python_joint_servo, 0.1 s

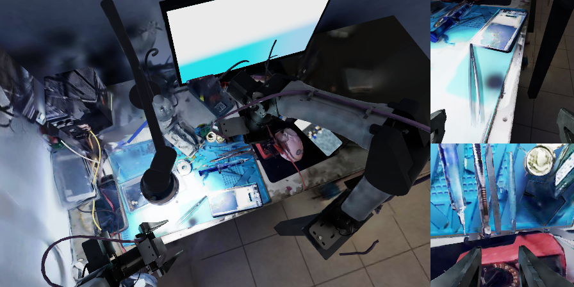R joints 9 106 79 -58 -5 -57, 352 -237 95, 7 10 -99, 91 -41 2, 28. L joints -9 111 43 -13 67 81, 256 113 43, -8 -92 -39, -100 9 0, 88. Camera 183 14 762, 29 -22 -93, -61 -80 0
right.servo_j([0.161, 1.853, 1.383, -1.017, -0.093, -0.992])
right.gripper.move(0.028)
left.servo_j([-0.153, 1.937, 0.751, -0.236, 1.169, 1.412])
left.gripper.move(0.088)

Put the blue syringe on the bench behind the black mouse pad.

right.servo_j([0.246, 1.857, 1.367, -1.057, -0.039, -0.920])
left.gripper.move(0.090)
